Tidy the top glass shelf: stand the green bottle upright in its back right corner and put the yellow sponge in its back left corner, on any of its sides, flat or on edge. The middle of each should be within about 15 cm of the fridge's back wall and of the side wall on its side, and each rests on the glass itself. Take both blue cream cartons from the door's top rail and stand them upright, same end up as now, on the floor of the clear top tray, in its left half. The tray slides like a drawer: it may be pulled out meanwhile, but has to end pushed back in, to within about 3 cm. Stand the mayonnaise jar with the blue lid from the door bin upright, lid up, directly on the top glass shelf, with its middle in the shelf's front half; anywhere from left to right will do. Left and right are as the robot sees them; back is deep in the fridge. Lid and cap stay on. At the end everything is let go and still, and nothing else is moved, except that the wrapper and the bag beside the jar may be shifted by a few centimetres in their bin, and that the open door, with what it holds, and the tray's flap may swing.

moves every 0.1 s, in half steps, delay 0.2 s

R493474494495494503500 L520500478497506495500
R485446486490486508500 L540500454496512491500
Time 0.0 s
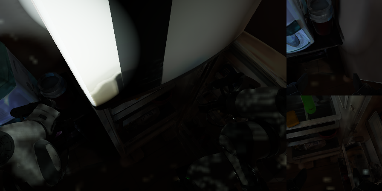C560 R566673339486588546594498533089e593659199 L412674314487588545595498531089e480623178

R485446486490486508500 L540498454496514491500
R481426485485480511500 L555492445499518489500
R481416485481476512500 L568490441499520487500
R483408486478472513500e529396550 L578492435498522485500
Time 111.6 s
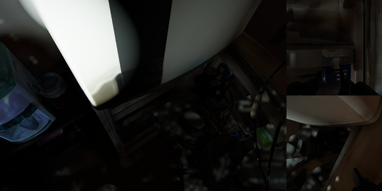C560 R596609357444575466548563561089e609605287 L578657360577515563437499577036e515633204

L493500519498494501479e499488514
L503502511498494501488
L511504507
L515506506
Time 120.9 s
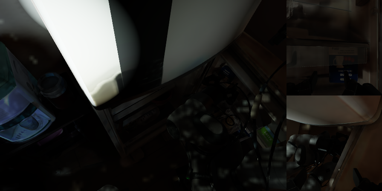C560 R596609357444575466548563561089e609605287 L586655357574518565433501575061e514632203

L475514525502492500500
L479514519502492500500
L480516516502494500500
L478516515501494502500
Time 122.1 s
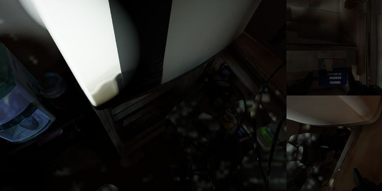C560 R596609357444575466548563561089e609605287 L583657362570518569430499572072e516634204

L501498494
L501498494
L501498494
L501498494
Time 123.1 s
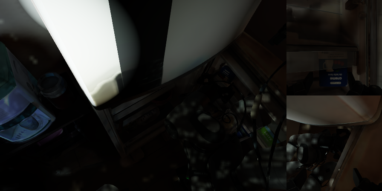C560 R596609357444575466548563561089e609605287 L583657361570518569430499572072e516635203

hold
hold
hold
L504502509500504500500
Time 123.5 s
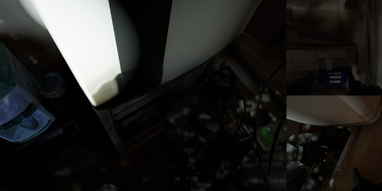C560 R596609357444575466548563561089e609605287 L583657361571518569430500572072e516634203

L508502518500506500500
L505502520
L501502521
L507502522
L515502524
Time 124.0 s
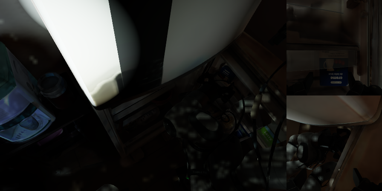C560 R596609357444575466548563561089e609605287 L583657361572517567432500573072e516634204

L522502526
L528504530
L531504532
L531504534
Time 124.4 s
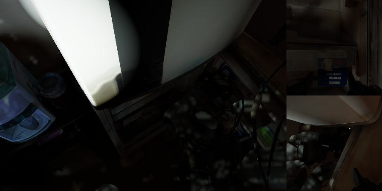C560 R596609357444575466548563561089e609605287 L583657362573517567432500574072e517635205

L529502534
L527502533
L520502528
L517502525
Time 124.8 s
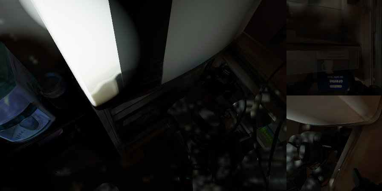C560 R596609357444575466548563561089e609605287 L587657365573517566433500574072e518635208

L514504520
L512504517
L512504517500498500460
L512504517500498500460
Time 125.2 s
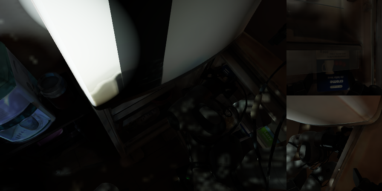C560 R596609357444575466548563561089e609605287 L588657366573517566433500574072e519635209

L511504515500496500460
L508502510500498500460
L509502506500498500460
L509502506500500500460
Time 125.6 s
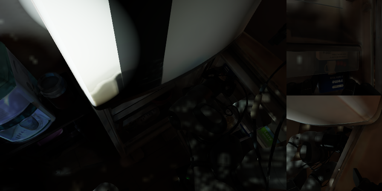C560 R596609357444575466548563561089e609605287 L588657367573518566433499574051e520635210

L509502506500500500460
L508502508500500500460
L508502508500500500460
L508502508
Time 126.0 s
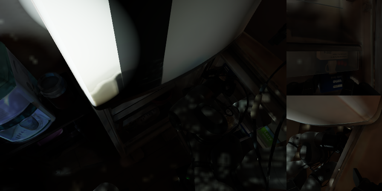C560 R596609357444575466548563561089e609605287 L588657367572518567432500573047e520635210

L508502508
L508502508
L508502508
L507498506500504500490
L507494504
L505492497500512500490
L504490493500518500490
L502488484500526500490
L501486478502532500490
L504480474502532500460
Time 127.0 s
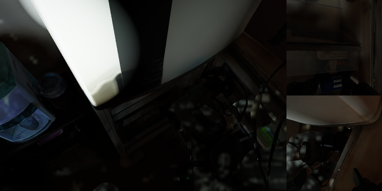C560 R596609357444575466548563561089e609605287 L587657367574518565434500575045e519635210

L504476474504530499460
L508464477504524499463
L511452482505518497468
L512440486507512498472
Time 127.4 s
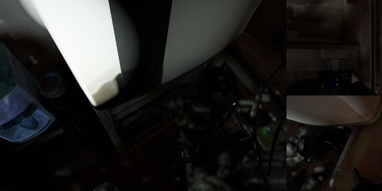C560 R596609357444575466548563561089e609605287 L586657365580520557442501582030e517631212

L513430489507510496475
L510426492507508496479
L505432497505506497485
L503440503503502495495
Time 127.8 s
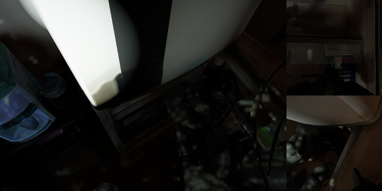C560 R596609357444575466548563561089e609605287 L587654363583520553446500584010e516629212

L501456506
L500478502
L498490501
L494496501
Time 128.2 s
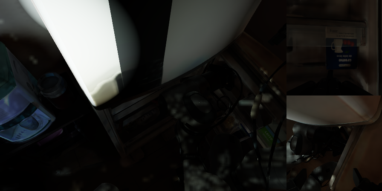C560 R596609357444575466548563561089e609605287 L588646363584517552447500585000e514627212

L494498501
L494498501
L494498499
L496498499
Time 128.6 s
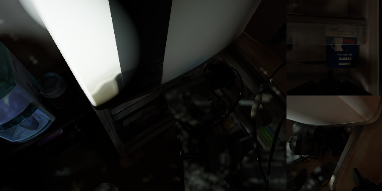C560 R596609357444575466548563561089e609605287 L588646363584517552447500585000e514627212

hold
hold
hold
hold
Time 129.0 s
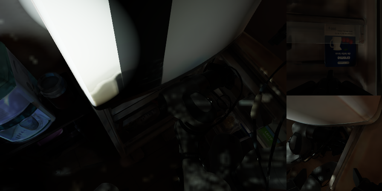C560 R596609357444575466548563561089e609605287 L588646363584517552447500585000e514626212

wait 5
L488504491500498500500
L476506488500496500500
L463516485500490502500
L455526481499486504500
L463542483499482506500
L473552485499482506500
